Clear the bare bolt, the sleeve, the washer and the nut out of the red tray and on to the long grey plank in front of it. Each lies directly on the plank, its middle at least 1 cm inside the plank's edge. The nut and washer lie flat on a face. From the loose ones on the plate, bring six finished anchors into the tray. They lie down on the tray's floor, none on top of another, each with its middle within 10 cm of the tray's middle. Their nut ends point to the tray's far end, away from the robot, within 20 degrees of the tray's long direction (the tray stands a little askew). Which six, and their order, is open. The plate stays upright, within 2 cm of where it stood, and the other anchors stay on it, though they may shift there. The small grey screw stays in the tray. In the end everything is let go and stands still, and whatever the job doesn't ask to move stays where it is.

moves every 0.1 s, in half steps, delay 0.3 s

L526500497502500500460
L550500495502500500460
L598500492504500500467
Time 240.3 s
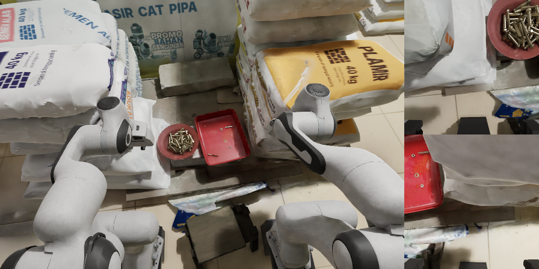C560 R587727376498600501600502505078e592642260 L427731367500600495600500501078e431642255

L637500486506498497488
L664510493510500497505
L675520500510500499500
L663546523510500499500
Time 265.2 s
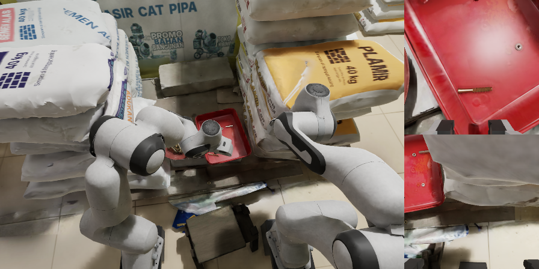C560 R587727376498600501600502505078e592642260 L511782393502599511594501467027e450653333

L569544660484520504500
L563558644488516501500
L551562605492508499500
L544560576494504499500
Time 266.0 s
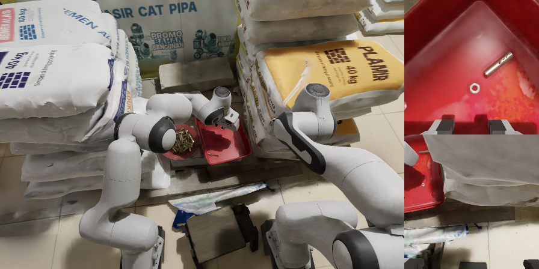C560 R587727376498600501600502505078e592642260 L523794430501600499587499451027e454679356

L511490509
L511492507
L509494505
L504498504
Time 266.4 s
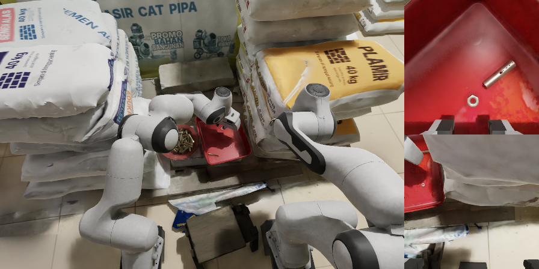C560 R587727376498600501600502505078e592642260 L524795431501600499587499451027e455682357

hold
L498504502
L498504502
hold
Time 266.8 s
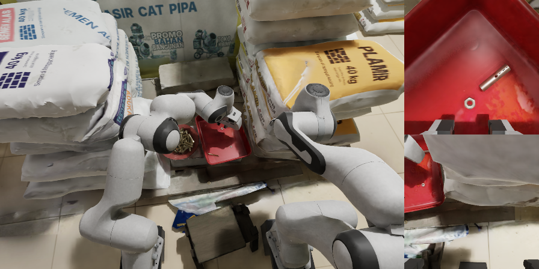C560 R587727376498600501600502505078e592642260 L526793432500600500587500450027e456682357

hold
hold
hold
hold
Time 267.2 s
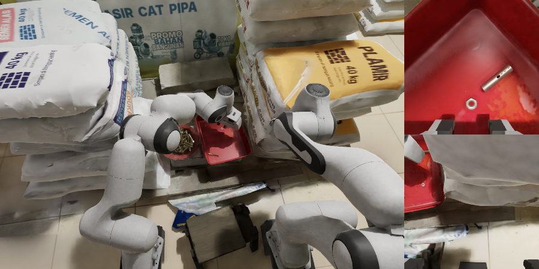C560 R587727376498600501600502505078e592642260 L525794432500600499587500451027e456683357

hold
L502502500500514500500
L502506502500528500500
L504512504500542500500
L505514506500552500500
L505516508500552500500
L503514510502550500500
L499524510502534500500
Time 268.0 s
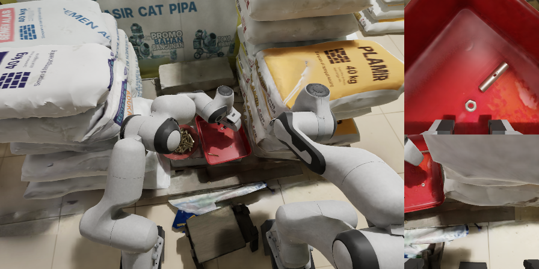C560 R587727376498600501600502505078e592642260 L526795432500600499577499436027e456684357

L497532508502518502500
L497536506502508502500
L497536506504504502500
L499528506504504500500
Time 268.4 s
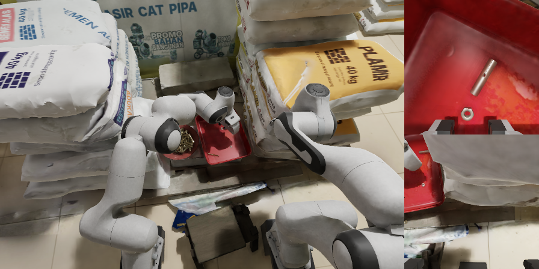C560 R587727376498600501600502505078e592642260 L526798432500600498564498423027e456686358

L501520508506504499500
L501512508506504499500
L501508508506502499500
L499504508506502501500
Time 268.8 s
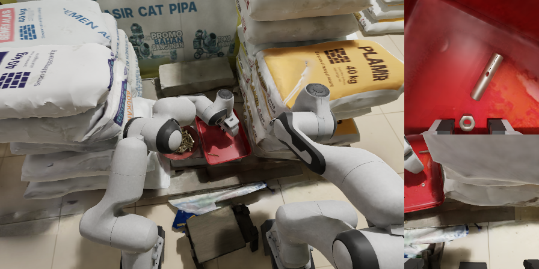C560 R587727376498600501600502505078e592642260 L526803432500600497562497422027e457690360

L499502508506502501500
L499502508506502501500
L499502508506502501500
L499502508506502501500
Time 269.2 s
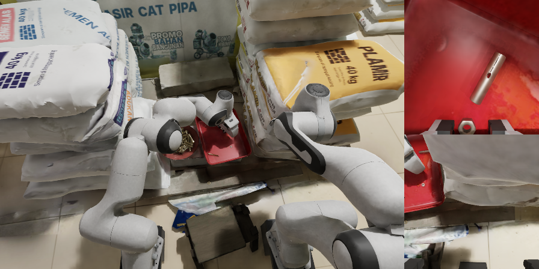C560 R587727376498600501600502505078e592642260 L526804432500600497562497422027e457691360

L501502506
L502502502504500500495
L502500500502498498495
L502500498500498498494
L500500498500498498494
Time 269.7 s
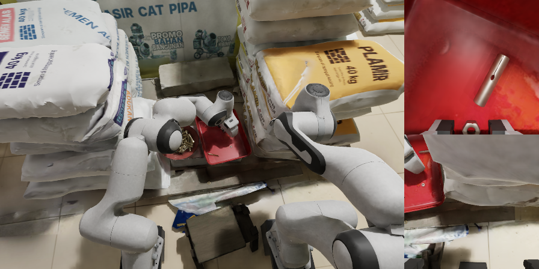C560 R587727376498600501600502505078e592642260 L526804433499600499561500421026e457691360

L498500498500500498495
L498500498500500500495
L498500496500500500495
L498500496500500500495
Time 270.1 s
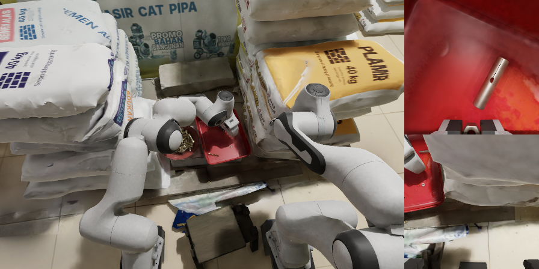C560 R587727376498600501600502505078e592642260 L526804434500600500561500421014e456691360

L498500496500500500507
L498500496
L498500496
L498500496
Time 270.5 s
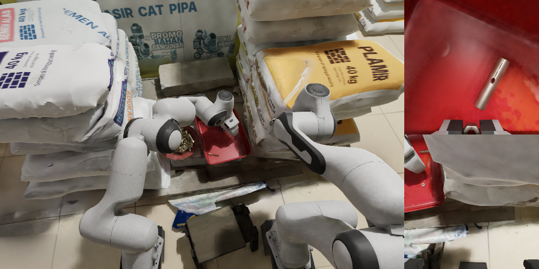C560 R587727376498600501600502505078e592642260 L526804434500600500561500421013e456692360

L498500496
L498500496
L498500496
L498500496
L498482496
L498462496
L495422488498498502500
L490382481498496502500
L467376437498482502500
L447384393498468504500
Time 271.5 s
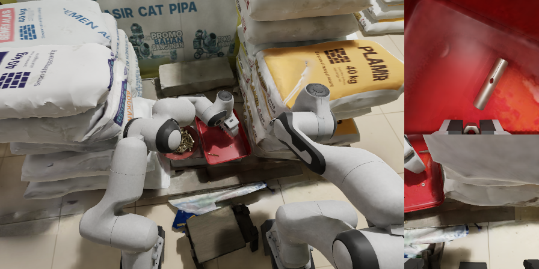C560 R587727376498600501600502505078e592642260 L527803433501600500561499421013e455689360

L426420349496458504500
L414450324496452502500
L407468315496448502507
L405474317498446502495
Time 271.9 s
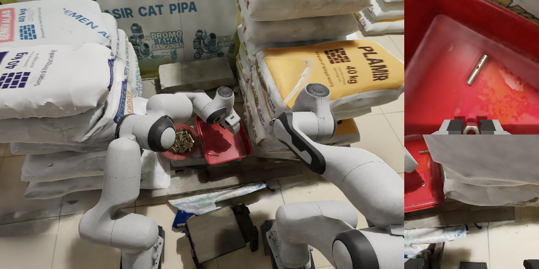C560 R587727376498600501600502505078e592642260 L525791427501600501568500427012e452679356

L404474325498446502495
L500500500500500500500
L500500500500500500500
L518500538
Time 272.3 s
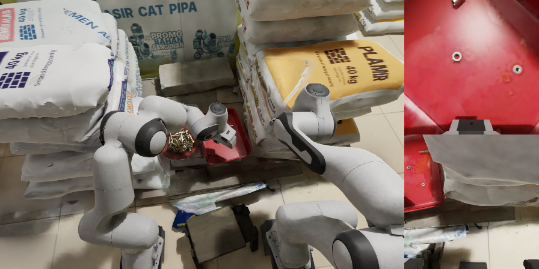C560 R587727376498600501600502505078e592642260 L514790398501600499586499449000e448662345

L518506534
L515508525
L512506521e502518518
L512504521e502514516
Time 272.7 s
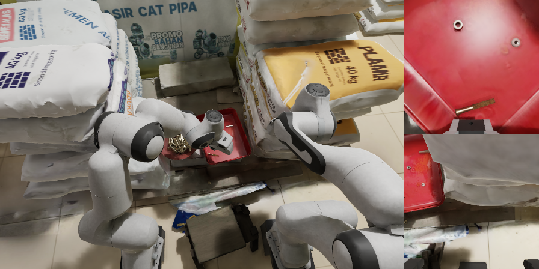C560 R587727376498600501600502505078e592642260 L512789395501600500586499450000e447658341

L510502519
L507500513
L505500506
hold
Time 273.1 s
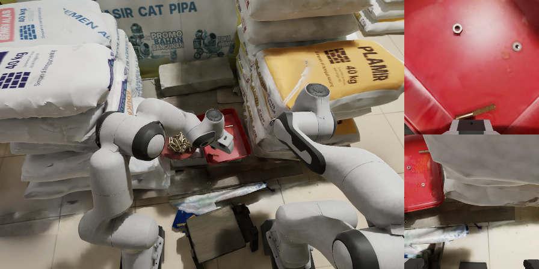C560 R587727376498600501600502505078e592642260 L513790397501600499586498449000e448659342

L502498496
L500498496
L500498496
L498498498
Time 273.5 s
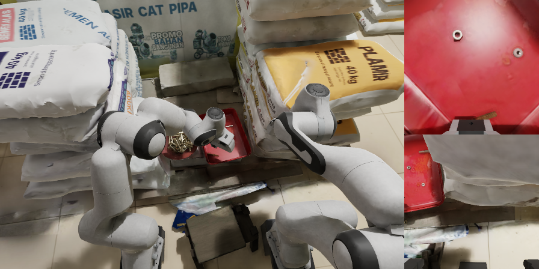C560 R587727376498600501600502505078e592642260 L514790398501600499586498449000e448660343

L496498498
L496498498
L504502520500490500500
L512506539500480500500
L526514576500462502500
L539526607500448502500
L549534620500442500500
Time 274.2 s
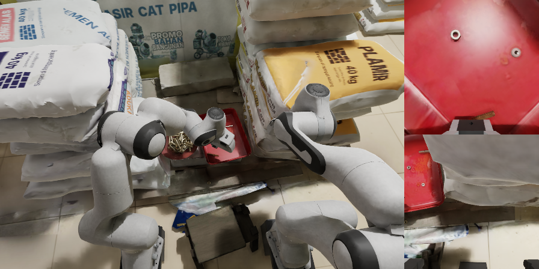C560 R587727376498600501600502505078e592642260 L514789399501600499587499451000e449662344

L554540619498442500500
L550538595496452498529
L544532574496462498529
L531522545498476498519
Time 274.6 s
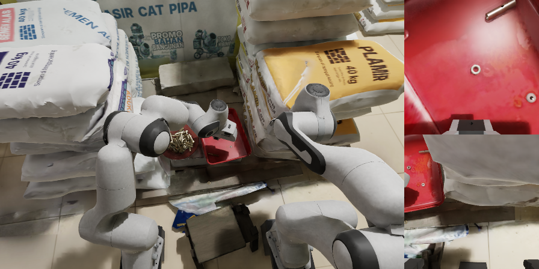C560 R587727376498600501600502505078e592642260 L518791414500600500596501474000e451668349

L521512526498484498500
L513504511498490498500
L509498505498492498500
L506496503498494498500
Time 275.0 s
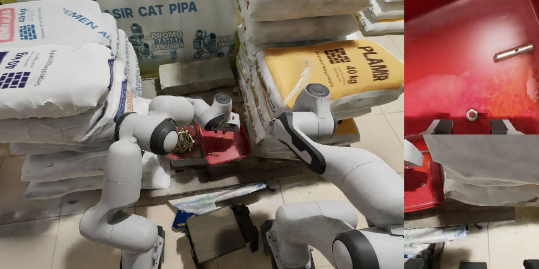C560 R587727376498600501600502505078e592642260 L522795422500600500599500486029e455676353

L506498503500494498500
L506498503
L504500502
hold
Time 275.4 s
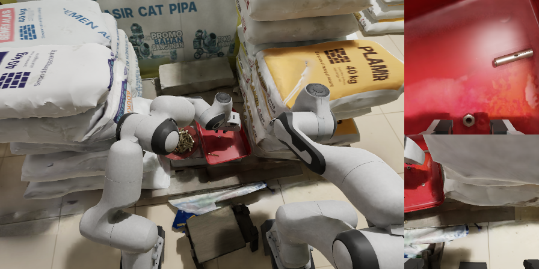C560 R587727376498600501600502505078e592642260 L523795423500600499599500489029e456677353

hold
hold
hold
hold
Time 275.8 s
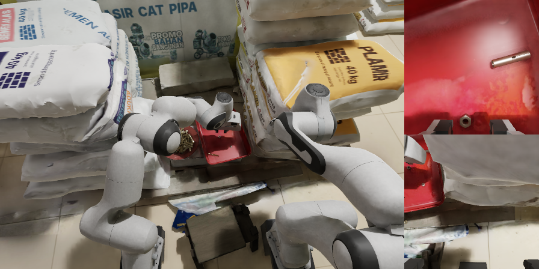C560 R587727376498600501600502505078e592642260 L524795423500600499599500490029e457677353

hold
hold
L495502494
L493506489
L488510483
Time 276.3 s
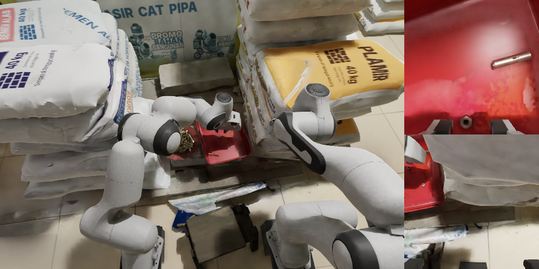C560 R587727376498600501600502505078e592642260 L524795423500600499599500490029e457677353

L484512478
L486522479
L486532483
L491534489
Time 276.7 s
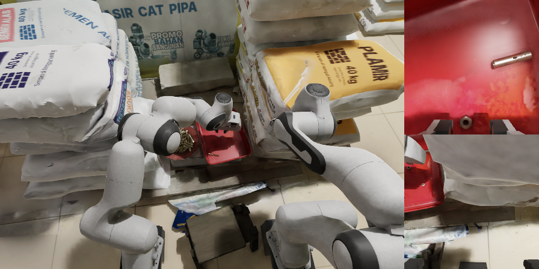C560 R587727376498600501600502505078e592642260 L523796422501600499599499490029e457677353

L493538493
L497534494
L500530496
L502522498
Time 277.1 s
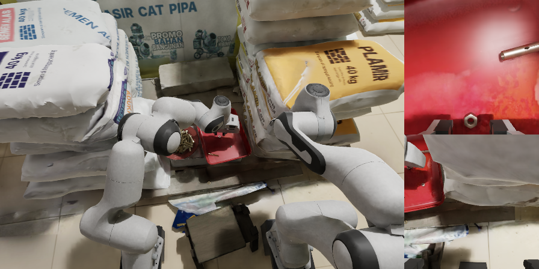C560 R587727376498600501600502505078e592642260 L522799421501600499600499490029e457677353

L502518500
L502512500
L502510502
L502508502
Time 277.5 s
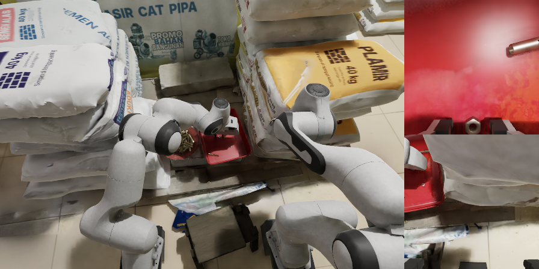C560 R587727376498600501600502505078e592642260 L521803420501600498600499491029e457679354

L502508502
L502508502
L502508502
L500508502502502502495
L500506504502500502495
L500504504502500502494
L500502504502500502494
L500500504502500502495
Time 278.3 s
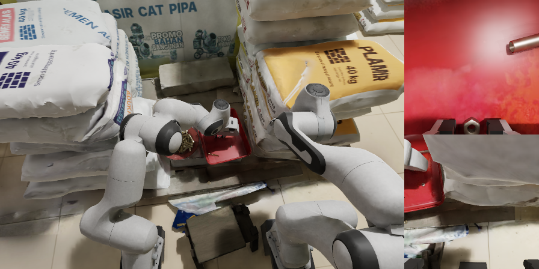C560 R587727376498600501600502505078e592642260 L522804420501600499600499490023e457680355

L500500500500500500495
L500500500500500500495
L500500500500500500495
L500500500500500500495
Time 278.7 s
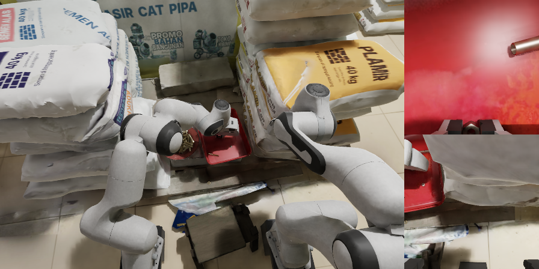C560 R587727376498600501600502505078e592642260 L522804420500600500600500490012e458680355

L500500500500500500495
L500500500500500500507
hold
hold
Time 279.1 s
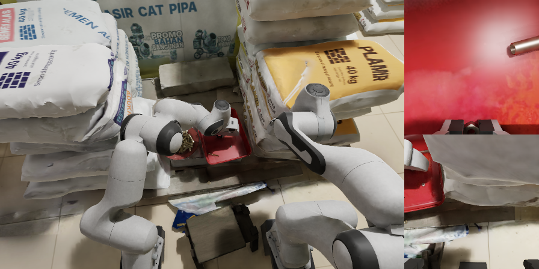C560 R587727376498600501600502505078e592642260 L522804420500600500600500490012e458680355

hold
hold
L500480500
L500460500
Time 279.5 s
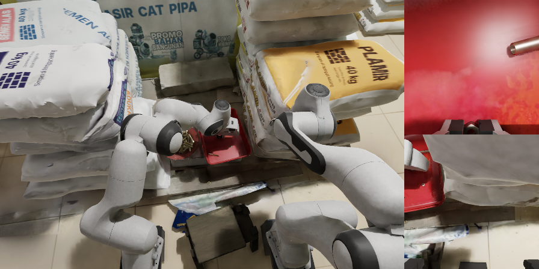C560 R587727376498600501600502505078e592642260 L522804420500600500600500490012e458680354

L495420490
L490384479
L467378429
L442386381496502500500
L417420334494502503500
L402450307494502501500
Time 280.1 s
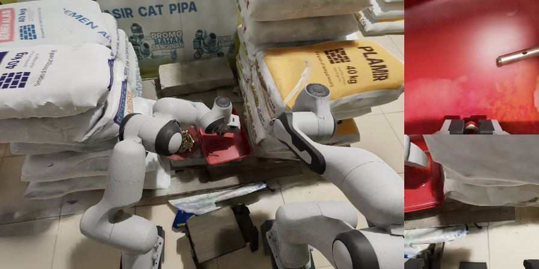C560 R587727376498600501600502505078e592642260 L523795422501600502599499490012e456675351

L395470298494502501500
L395478296
L395480302
L398480305498500500500
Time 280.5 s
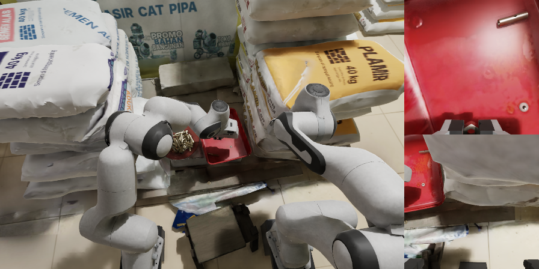C560 R587727376498600501600502505078e592642260 L517788405500600502599500487012e452662343

L404512327
L412546346
L433596394
L455634434
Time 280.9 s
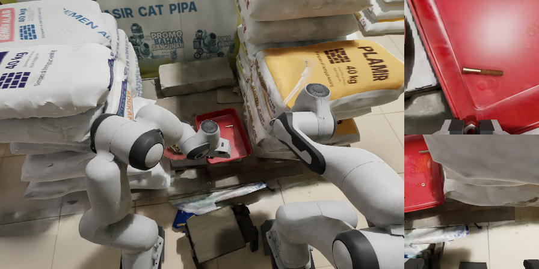C560 R587727376498600501600502505078e592642260 L504789376501600500599498485012e449652333

L478654466
L492668485
L499648494494502503500
L502622500
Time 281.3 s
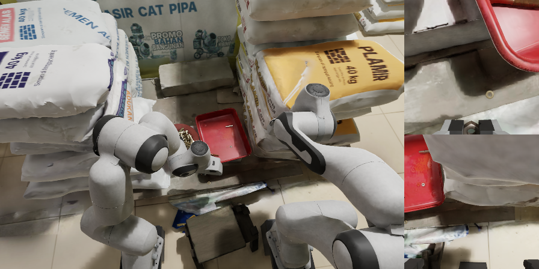C560 R587727376498600501600502505078e592642260 L496803364501600502599499486012e455655333

L502582504e559572526
L501550506e537546512
L499524506
L498510504
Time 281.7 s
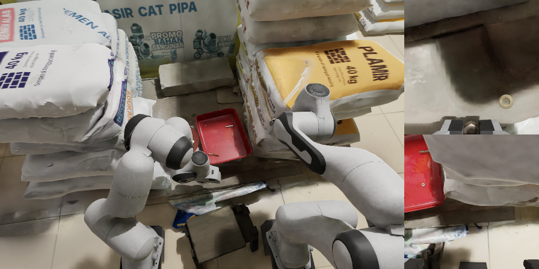C560 R587727376498600501600502505078e592642260 L496823362500600499599500486012e468669341

L496506504
L496508502
L496508500
L496508498
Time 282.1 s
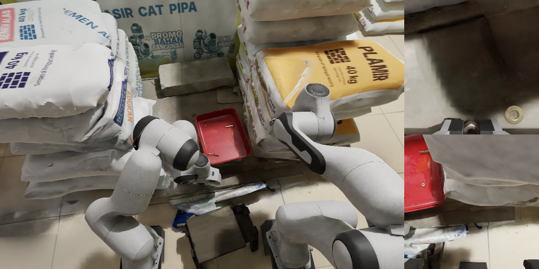C560 R587727376498600501600502505078e592642260 L496826363500600499599500485012e472674343

L496506496
L496506498
L496504496
L496502496
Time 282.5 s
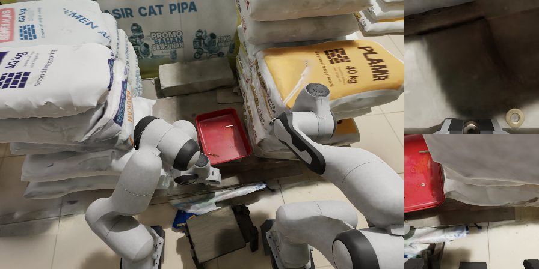C560 R587727376498600501600502505078e592642260 L496827363500600499599500485012e472675343

L496500496
L498498498
L498496498
L498496498
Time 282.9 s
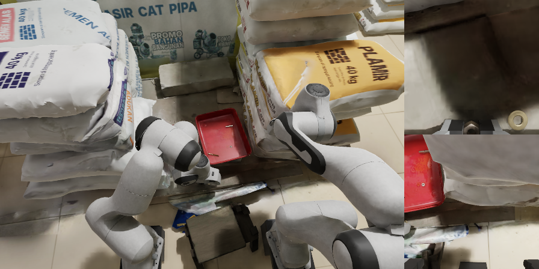C560 R587727376498600501600502505078e592642260 L496828363500600499599500485012e473675343

L498496498
L498496498
L498496498
L498496498
L500496500
L500496500
L500496500
L500496500
L500496500
L500496500
L500496500
L500496500
L500496500
L500496500
L500496500
L500496500500500500514
L500496500500500500512
L500498500500500500507
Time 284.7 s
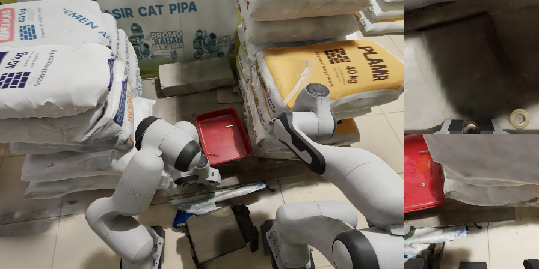C560 R587727376498600501600502505078e592642260 L496828363500600499599500486012e473675343

hold
hold
hold
hold
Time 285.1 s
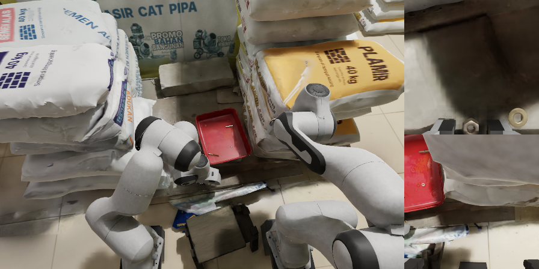C560 R587727376498600501600502505078e592642260 L496827363501600499599499486022e473675343

hold
L500476500
L500452500
L498406500
L498368498
L496334498
L492312499
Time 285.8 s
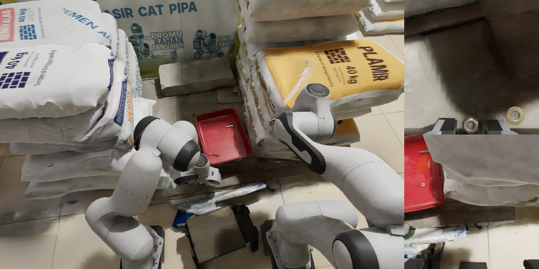C560 R587727376498600501600502505078e592642260 L496824363501600500599499486022e469670341

L502316524502514502500
L511330545502528502500
L535382587502548502500
L558432617502564502500
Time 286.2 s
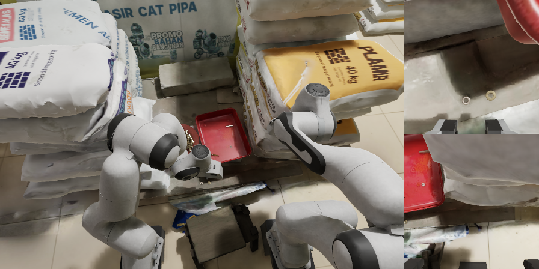C560 R587727376498600501600502505078e592642260 L498800364501600498599498484022e455655333

L581476640500574500500
L601506657496578498500
L609524664494580499500
L610536672494580499500e522614640
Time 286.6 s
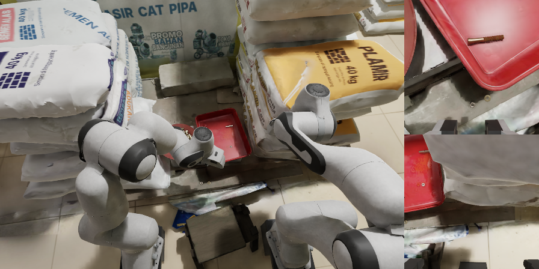C560 R587727376498600501600502505078e592642260 L501782377499600502590502456022e446647326

L609542676494580499500
L607540680496580498500
L607542678498578498500
L607542678500576498500
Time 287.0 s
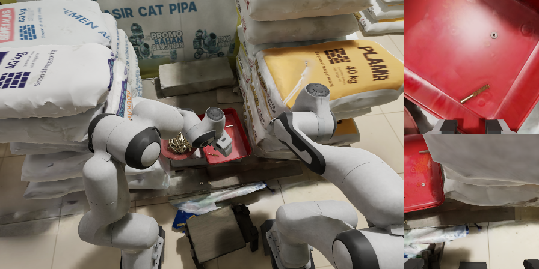C560 R587727376498600501600502505078e592642260 L514781399499600501563501422022e447656338

L597558663500558500500
L586574650500542500500
L566582618500522502500
L548582594502510502500
